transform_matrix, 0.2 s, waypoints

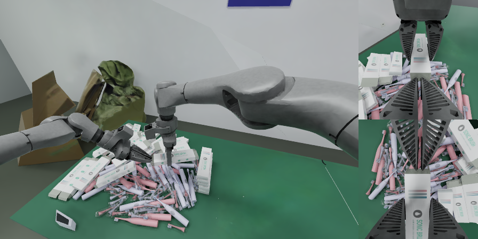R 556 80 187, 1 1 -100, 98 20 1, 63. L 541 173 193, 14 -71 -69, -98 -19 0, 7. Base. Camera 54 23 733, 84 1 -54, 1 -100 0
right matrix: -0.197 0.980 0.014 0.556 0.980 0.197 0.006 0.080 0.003 0.014 -1.000 0.187; gripper: 0.063
left matrix: 0.133 -0.981 0.141 0.541 -0.675 -0.194 -0.712 0.173 0.725 0.000 -0.688 0.193; gripper: 0.007
base: 0.000 0.000 0.000

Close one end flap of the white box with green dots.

right matrix: -0.198 0.980 0.014 0.556 0.980 0.198 0.006 0.080 0.003 0.015 -1.000 0.187; gripper: 0.059
left matrix: 0.133 -0.981 0.140 0.542 -0.675 -0.193 -0.712 0.172 0.725 0.000 -0.688 0.186; gripper: 0.008
